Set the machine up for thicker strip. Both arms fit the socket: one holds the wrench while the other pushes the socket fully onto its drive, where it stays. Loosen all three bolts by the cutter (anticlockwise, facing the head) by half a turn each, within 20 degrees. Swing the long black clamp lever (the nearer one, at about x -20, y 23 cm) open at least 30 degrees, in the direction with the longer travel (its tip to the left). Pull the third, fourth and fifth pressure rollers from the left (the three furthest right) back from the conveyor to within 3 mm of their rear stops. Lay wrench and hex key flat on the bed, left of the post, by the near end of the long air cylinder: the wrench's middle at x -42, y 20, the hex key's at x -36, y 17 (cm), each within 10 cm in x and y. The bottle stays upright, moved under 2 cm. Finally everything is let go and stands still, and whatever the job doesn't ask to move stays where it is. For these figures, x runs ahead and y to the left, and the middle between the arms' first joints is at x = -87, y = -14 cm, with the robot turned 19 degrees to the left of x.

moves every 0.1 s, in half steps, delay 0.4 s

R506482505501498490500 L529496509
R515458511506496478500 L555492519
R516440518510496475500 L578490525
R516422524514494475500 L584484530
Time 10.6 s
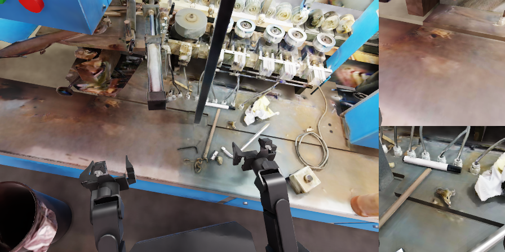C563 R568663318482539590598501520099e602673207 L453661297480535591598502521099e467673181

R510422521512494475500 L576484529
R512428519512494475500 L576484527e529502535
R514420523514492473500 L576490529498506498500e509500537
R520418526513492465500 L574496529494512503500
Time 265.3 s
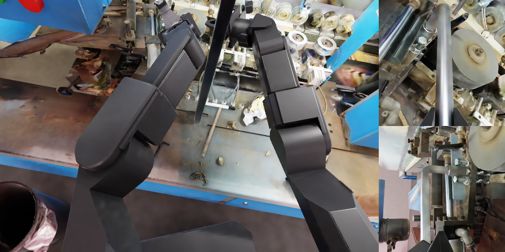C563 R524603392419529551534594501000e586604295 L502606384494553585581453535013e474580277

L506498501
L504498500
L504498500
L504498500
L504498500
L504498498
L504498498
L504500498
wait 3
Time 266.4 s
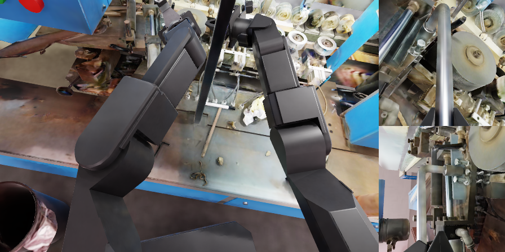C563 R524603392419529551534594501000e586604295 L502605384493552585581453535013e474579277

hold
hold
hold
hold
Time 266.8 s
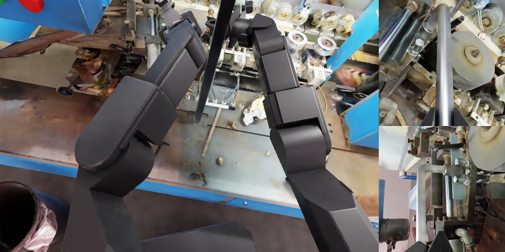C563 R524603392419529551534594501000e586604295 L503605384493552585581453535013e474579277

R524498484509496493500 L498490500
R549496468518492484500 L498478500500502500490
R555498471520496484500 L498472500
R565502472520498484500 L496464498502502502490
R554496461522492482500 L492464495500504502490
R539496465518492484500 L486468497
R551498466518494482500 L479462486502502500490
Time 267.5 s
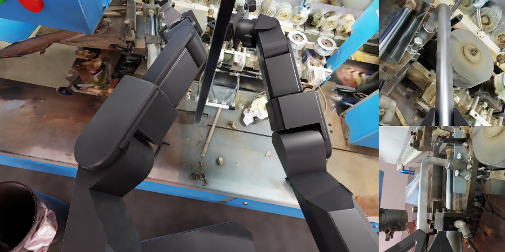C563 R528602389419529550538592508000e590608293 L503604384494553585581453534013e474578277

R556500459522492480500 L478458472
R545504466518494484500 L484464476502504500490
R545512464516496483514 L493468461502508500490
R538508453520492480506 L499478440500510500490
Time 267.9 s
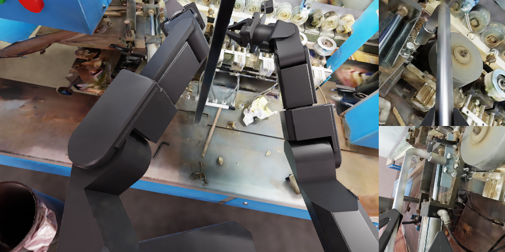C563 R538601383420531551546586520000e600614290 L504598383496553585582454532013e472575276

R526510458518492484500 L499484448500510500490
R531514465515496485500e532528475 L499496446500510500490
R524512458516494483505 L500506434496510500490
R522512454515492485505 L500506428498512500490
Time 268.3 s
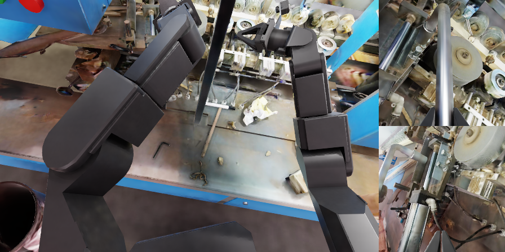C563 R547600377421533551554578533004e609617286 L501592376497552585583455531013e464574274

R530512455518494484506 L494502429498510500490
R526514452520496482505 L499500426498510500490
R516518451518494482500 L500498428498512500490
R515518449518492484500 L500498428500512498490
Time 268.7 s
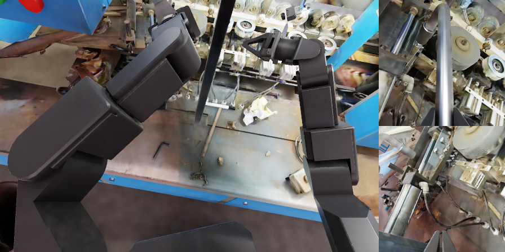C563 R552602369422536551559567544002e616622281 L500590365500552585586456527013e453575271

R519514449518494482500 L497498425498512498490e454522478
R519518449516494483500 L496500429498514498490
R515516447518492484508 L496496431502514498490
R515518447518492482508 L493496425500514496490
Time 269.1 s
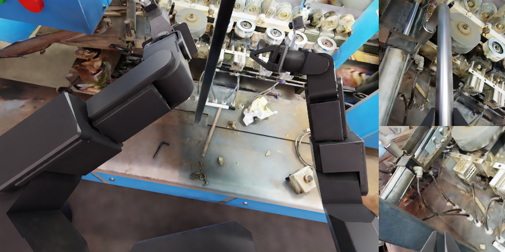C563 R556603361424538552564555554006e624625276 L499589351504553585588458522013e444577267

R514518451516494483505 L492498429498514496490
R510514453518494484500 L494500427498516498490
R502512450518494484500 L495500425498518498490
R502510452516494483500 L492498427500516496490
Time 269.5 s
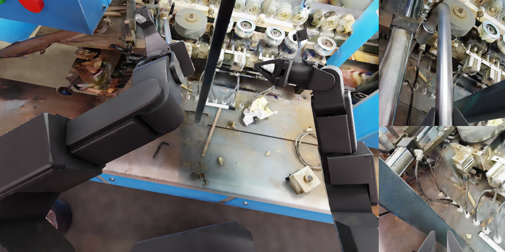C563 R559606352425540553566541563011e631627270 L499589337511553584590458515013e436579263

R492506451518492484508 L488502429500518496490
R485502448520492482508e512508483 L490506427500522496490
R484502458513492485505e505510488 L489506447500514498490
R463494461513492487505 L485512463502516496490
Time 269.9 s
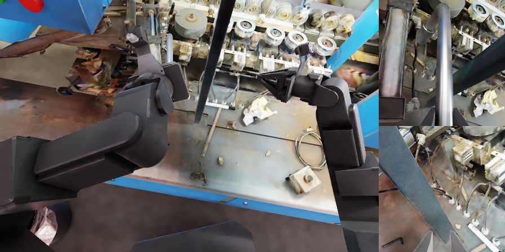C563 R561608344428542555568526569013e636628264 L499589323520553582591458505013e428580257

R447486463517494485505 L489520467505524494490
R426476457517488485507 L474530474505520494490
R413464460517486487505 L469536487505516494490
R424458471517490491500 L478528496505514494490
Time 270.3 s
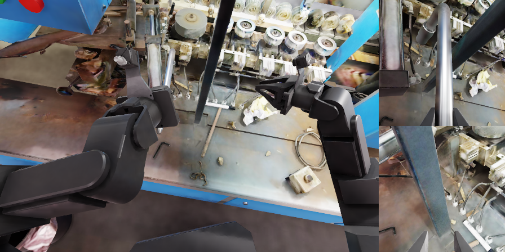C563 R560607337430543557567511573021e638629262 L498589312532552580590458491013e419583250

R426462471517492491505 L476520504507514493490
R426468473515492489505 L473522510509516493490
R426464471515490491500 L464528519507510495490
R426462473515492491505 L455534526505506494490
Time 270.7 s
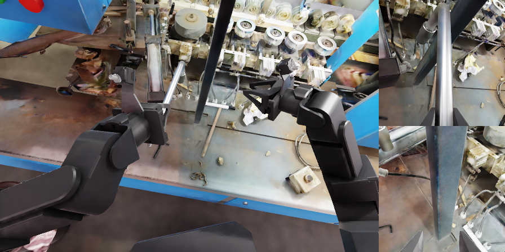C563 R548604332433545559565497576028e634628267 L497595306547547575586457473013e411589240

R428466473515492489505 L461532527507510493490
R428468473515490491500 L464536523503510494490
R441478487512492495500e467468533 L459536526505510494490
R452490498509496495500e478470526 L459532526507510495490
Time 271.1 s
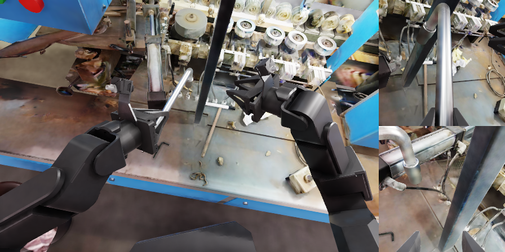C563 R536600328434545560562487577034e625626274 L497598305560540569579457456013e406595232

R461496505507498493500 L459536526503506494490
R475494506 L463524527
R481500510 L472512520
R486504517 L481504512
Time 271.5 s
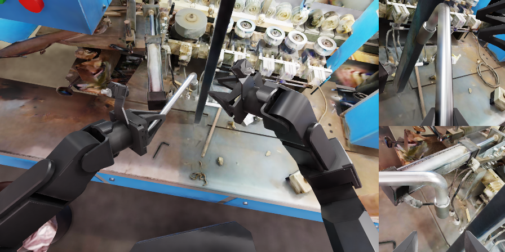C563 R524596325434544561557478579037e617623280 L495603306572533562569458441013e404599226

R484504517 L483502509
R485502515e495484510 L483502509
R487502515e497482510 L485502509
R491502515 L487500509
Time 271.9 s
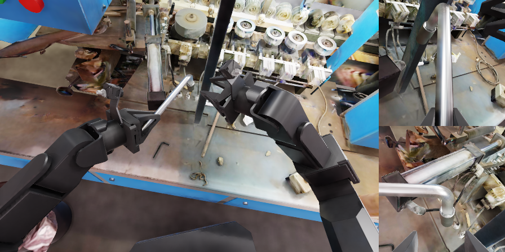C563 R520597325434544561556475579037e615621283 L492607308574531560567458439013e403601224

R493504515 L491498507
R495502512 L496498504
R497498508
R497496506
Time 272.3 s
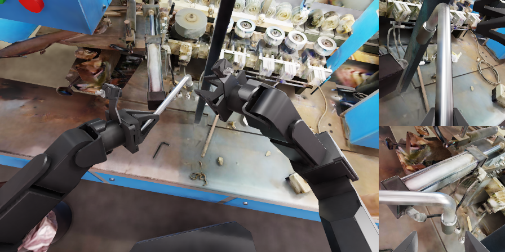C563 R517598327434544561556475579037e613620284 L492607308573531560568458440013e403601224

R497496506
R497496506
R498496504
R498496502
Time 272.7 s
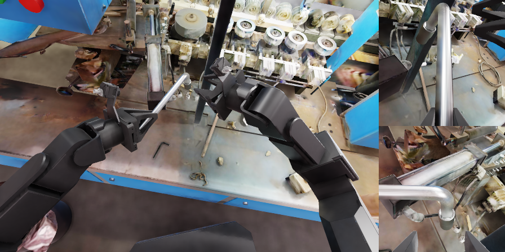C563 R517599328434544561556475579037e613620284 L491607309573531561568458440013e403601224

hold
hold
hold
hold
